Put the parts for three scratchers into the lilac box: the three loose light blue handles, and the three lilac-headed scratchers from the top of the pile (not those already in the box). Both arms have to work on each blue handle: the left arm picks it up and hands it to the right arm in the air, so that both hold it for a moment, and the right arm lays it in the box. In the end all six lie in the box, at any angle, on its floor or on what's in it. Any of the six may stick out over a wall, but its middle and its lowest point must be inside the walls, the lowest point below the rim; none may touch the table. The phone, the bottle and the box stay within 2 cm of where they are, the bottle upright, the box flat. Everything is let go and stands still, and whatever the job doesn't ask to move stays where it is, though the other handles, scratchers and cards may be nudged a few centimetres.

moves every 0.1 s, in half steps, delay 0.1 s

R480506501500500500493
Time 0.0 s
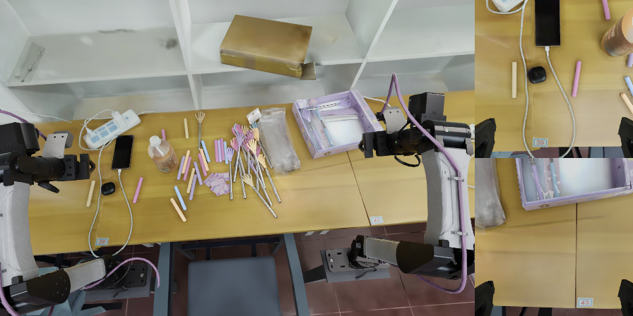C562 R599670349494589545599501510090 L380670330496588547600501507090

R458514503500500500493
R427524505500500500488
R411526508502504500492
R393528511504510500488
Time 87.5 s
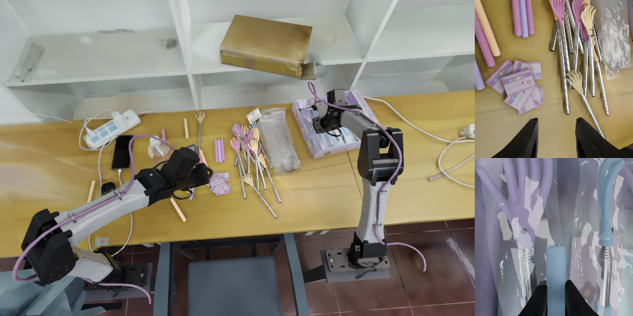C562 R580737412486590541596502528012 L471703341541576551587452501027

R515526483490502495490
R515524483490502495490
R513518485492500495490
R513518487492500495490
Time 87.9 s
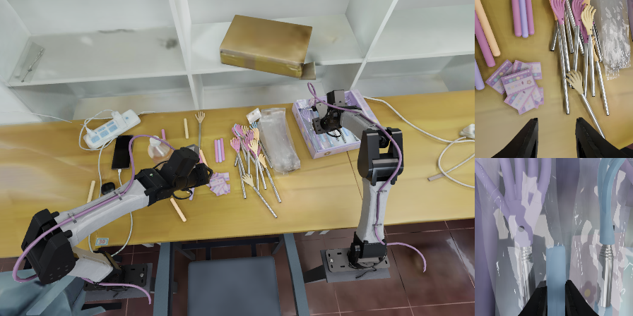C562 R581739411487591540596502528012 L471703341541576551587452501027

R509514487494500498490
R503506492
R496494498
R496488504
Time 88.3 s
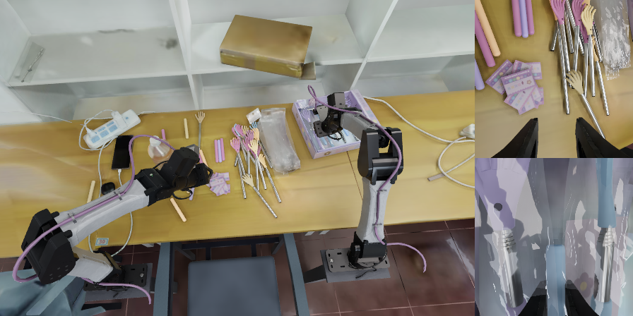C562 R583742409489593536596501527012 L471703341541576551587452501027

R496488504
R496488504
R496488504
R496488504
R498490504
R498490504
R498490504
R498488504502500500514
R498488504502500500511
R500462504504500500509
R500436506508500501500
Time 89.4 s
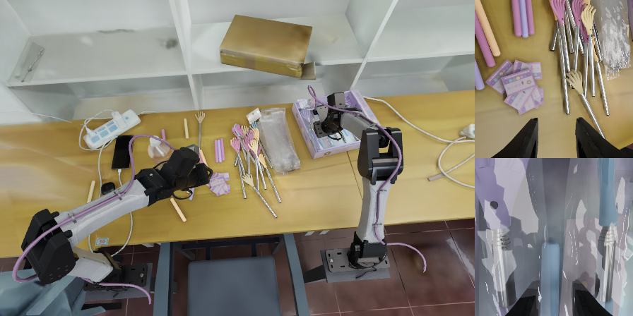C562 R583742409489593536596501527022 L471703341541576551587452501027

R500392506512500501500
R497362508514500501500
R513344509516500501500
R530344508516500501500
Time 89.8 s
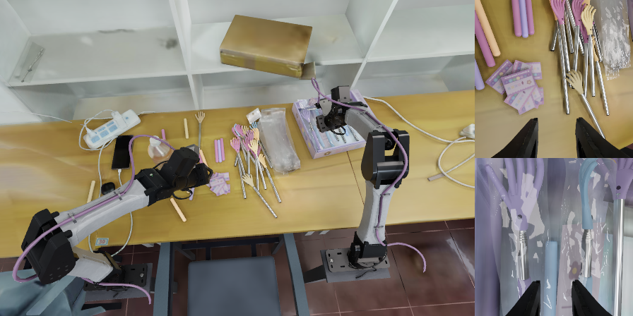C562 R583724410488590543596499527022 L471703341541576551587452501027

R570376503504502502500
R608408501490504501500
R616448498482502501500
R603490491476500502500
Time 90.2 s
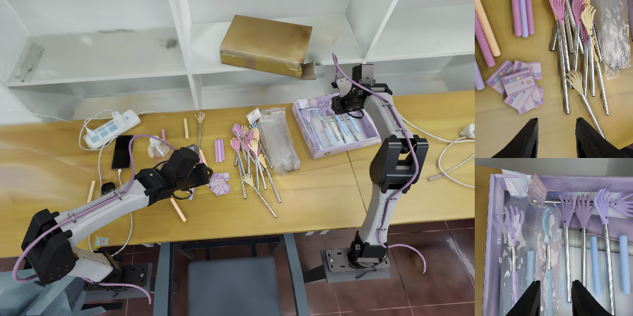C562 R598698415491585552597496523022 L471703341541576551587452501027

R550544477470494504500
R512564475472492506500
R487556479478492507500
R485538491486494505500
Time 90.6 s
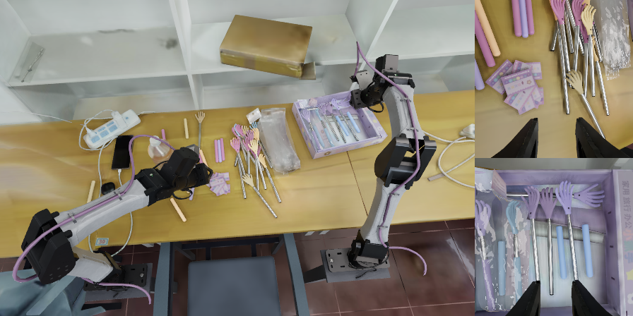C562 R607700413492589546597498523022 L471703341541576551587452501027

R488534497490496505500
R488532501492496503500
R490528503494496504500
R492516501
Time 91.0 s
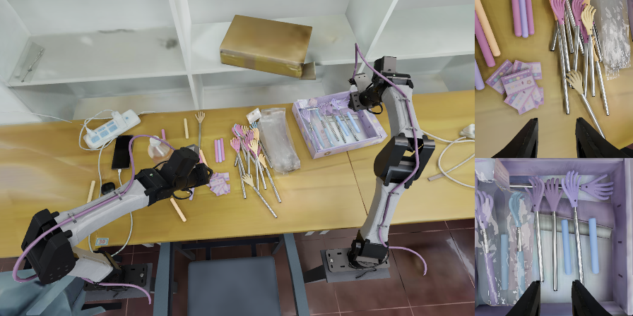C562 R606704412489591541597500524022 L471703341541576551587452501027

R494504502
R498494502
R500494502
R500494502
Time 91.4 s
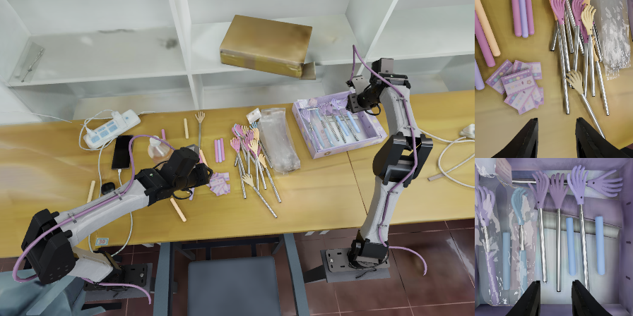C562 R605705412488591540597501525022 L471703341541576551587452501027

R500496502
R502496502
R502496502
R502496502
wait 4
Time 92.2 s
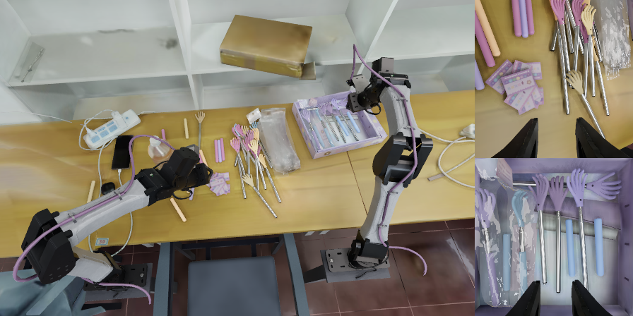C562 R605704412488591541597501525022 L471703341541576551587452501027

hold
hold
hold
hold
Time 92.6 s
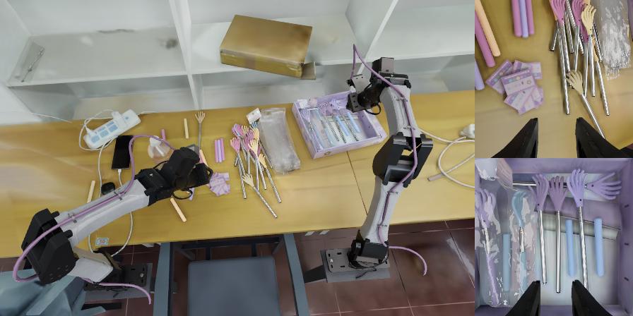C562 R605704412488591541597501525022 L471703341541576551587452501027

hold
hold
hold
hold
